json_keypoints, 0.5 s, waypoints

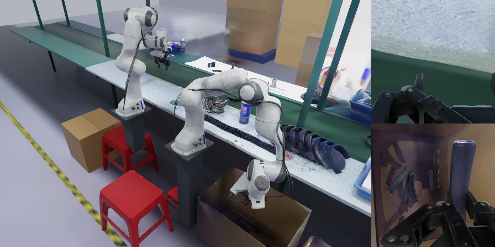R 34 -711 534, 39 31 -87, 92 -5 39, 22. L 493 544 861, 0 0 -100, -21 98 0, 88. Camera -917 -1127 1675, 60 59 -54, 70 -71 0
{"right": {"points": [-12.2, -748.2, 638.0, 15.1, -710.2, 525.5, 53.7, -712.5, 542.0]}, "left": {"points": [492.5, 544.3, 981.2, 481.5, 596.7, 861.1, 503.9, 491.5, 861.3]}}

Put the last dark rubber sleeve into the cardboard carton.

{"right": {"points": [-4.5, -745.7, 528.7, 37.7, -715.2, 420.1, 55.9, -716.1, 428.8]}, "left": {"points": [492.3, 544.1, 981.2, 481.3, 596.8, 861.2, 503.6, 491.5, 861.2]}}
